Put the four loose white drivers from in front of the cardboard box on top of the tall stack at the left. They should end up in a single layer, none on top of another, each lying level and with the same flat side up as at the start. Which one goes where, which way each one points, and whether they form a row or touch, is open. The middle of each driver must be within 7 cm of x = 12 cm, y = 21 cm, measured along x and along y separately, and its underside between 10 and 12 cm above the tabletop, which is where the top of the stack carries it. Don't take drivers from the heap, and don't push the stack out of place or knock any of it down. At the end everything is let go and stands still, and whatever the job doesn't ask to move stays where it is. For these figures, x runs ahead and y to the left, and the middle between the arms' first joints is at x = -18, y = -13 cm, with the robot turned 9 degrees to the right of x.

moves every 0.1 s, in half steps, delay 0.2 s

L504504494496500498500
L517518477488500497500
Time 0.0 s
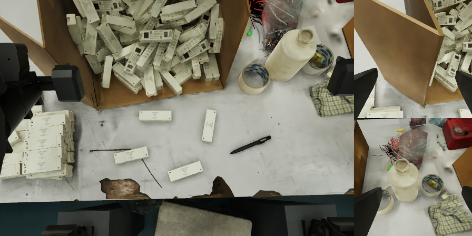C573 R591620316500560580600499500087 L436622313498563578600501502087

L530532452476500495500
L537540430466500496500
L536540416460500498500
L531538408460498500500
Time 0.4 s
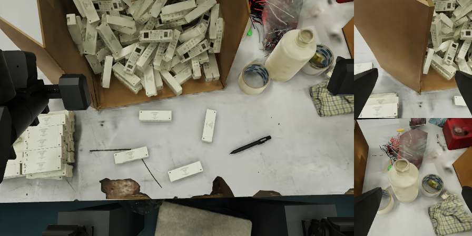C573 R591620316500560580600499500087 L441627305499574567600499503086

L524530411464498502500
L514522425470498503500
L506512454482500505500
L501504480494500502500
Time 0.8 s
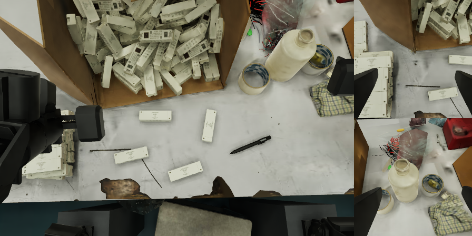C573 R591620316500561580600499500087 L445633287497588547600501504086

hold
hold
hold
hold
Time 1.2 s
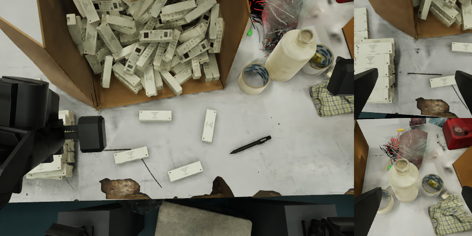C573 R591620316500561580600499500087 L445633285496590544600503504086

L510506505500506500500
L539524514498522500500
L577550520496544502500
L613576520494564502500
L639596507492578504500
L653608482494586502500
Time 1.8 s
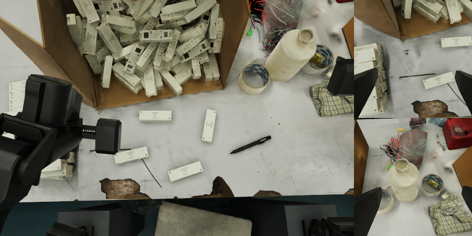C573 R591620316500561580600499500087 L458642288507591542597503478086

L654614454496590502500
L641616431496590502500
L622606414498584502500
L592592411498572500500
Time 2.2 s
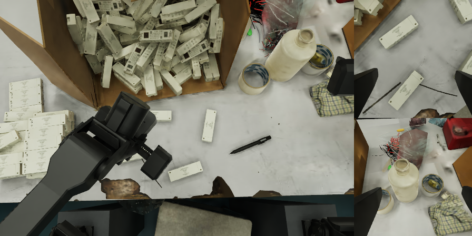C573 R591620316500561580600499500087 L487665280527592527567502426086

L564570423498556500500
L534542452498534500500
L515516479500514500500
L502502496
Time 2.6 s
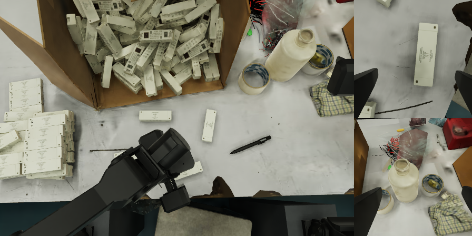C573 R591620316500561580600499500087 L500679266535593512532500405086

hold
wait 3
L508510502500502500476
L516518503500500500476
L518524503500500500489
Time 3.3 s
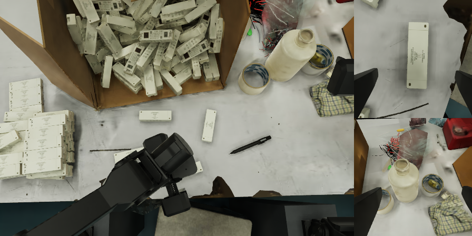C573 R591620316500561580600499500087 L500680266536593512531500405074

L510516502500500500510
L504516500500500500487
L502524500500500500492
L502530502
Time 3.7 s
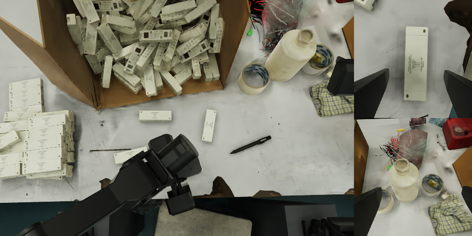C573 R591620316500561580600499500087 L503684266536593512531500405055

L500530500
L500524500500500500491
L498518500500500502494
L500508500500500500463
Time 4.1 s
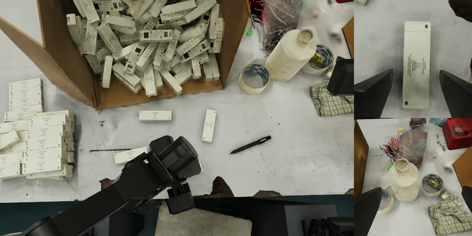C573 R591620316500561580600499500087 L503689266536593512531500405048

L500504500500500500469
L500502500500500500477
L500500500500500500488
L500500500500500500488
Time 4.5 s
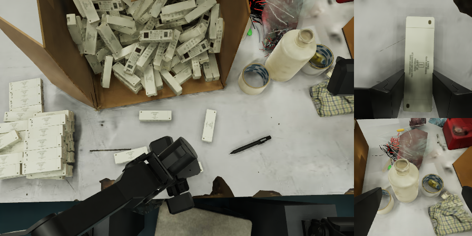C573 R591620316500561580600499500087 L503690266536593512531500405023

L500500500500500500488
L500470500
L500440500
L478422501500494500490
L450426500500488500490
L426426500500486500490
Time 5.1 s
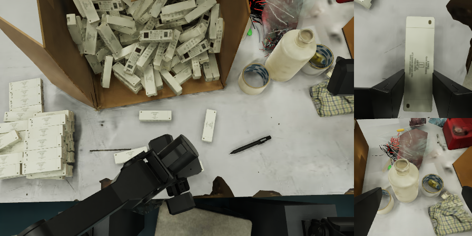C573 R591620316500561580600499500087 L502681266536593512532500405023

L412426500500486500490
L406426501500486500490
L406428499500486500490
L406426499500484500490
